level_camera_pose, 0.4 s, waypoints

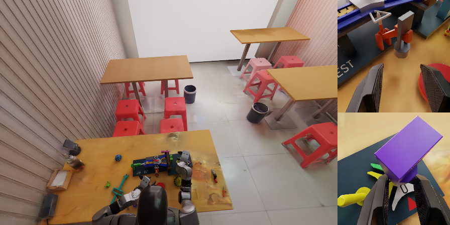R 87 1030 459, 24 72 65, 94 0 -34, 24. L -141 1020 313, 51 50 70, 81 0 -58, 41. Camera 1085, -2 74 67, 100 3 0
R522758365524572565594500466024 L465755328551550570581500442041

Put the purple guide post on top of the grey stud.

R522758364502573568600500497011 L465755328550551570582500442041
